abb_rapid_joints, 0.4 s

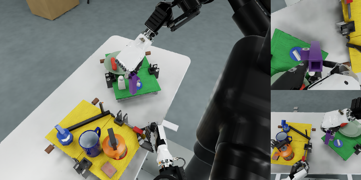R joints 108 -33 -15 94 -94 16 15, 385 -34 174, 1 0 -100, 30 95 0, 23, tips -16 120 199, -18 162 214, -29 117 165, -49 121 160, -70 124 156. L joints 11 37 -35 -110 -108 -5 22, 270 103 33, 93 -6 -37, -7 -100 -1, 17, tips 20 110 206, 22 159 209, 30 114 157, 51 119 153, 72 124 149. Camera 112 398 697, 33 -55 -77, -86 -51 0
T_ROB_R: MoveAbsJ [108.2,-33.2,-15.0,94.0,-94.5,15.9,15.4], vmax, fine, tool0;
T_ROB_R: g_MoveTo 23.2;
T_ROB_R: Set_thumb [-16.5,120.0,198.7];
T_ROB_R: Set_index [-17.7,162.2,214.5];
T_ROB_R: Set_middle [-28.6,117.0,164.6];
T_ROB_R: Set_ring [-49.4,121.1,159.9];
T_ROB_R: Set_little [-69.8,124.2,155.5];
T_ROB_L: MoveAbsJ [10.6,36.7,-35.0,-110.4,-108.0,-5.3,22.1], vmax, fine, tool0;
T_ROB_L: g_MoveTo 17.1;
T_ROB_L: Set_thumb [20.5,110.1,205.6];
T_ROB_L: Set_index [21.7,159.1,209.0];
T_ROB_L: Set_middle [30.1,114.2,157.4];
T_ROB_L: Set_ring [51.0,119.1,153.1];
T_ROB_L: Set_little [71.7,124.4,148.6];

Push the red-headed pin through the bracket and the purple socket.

T_ROB_R: MoveAbsJ [108.9,-15.2,-11.9,78.9,-95.2,14.2,23.3], vmax, fine, tool0;
T_ROB_R: g_MoveTo 0.0;
T_ROB_R: Set_thumb [-16.4,119.9,198.7];
T_ROB_R: Set_index [-17.8,162.1,214.5];
T_ROB_L: MoveAbsJ [10.7,30.7,-32.7,-112.6,-104.7,-9.9,15.4], vmax, fine, tool0;
T_ROB_L: g_MoveTo 0.0;
T_ROB_L: Set_thumb [20.5,110.2,205.6];
T_ROB_L: Set_index [21.7,158.9,209.0];
T_ROB_L: Set_ring [51.0,119.1,153.0];
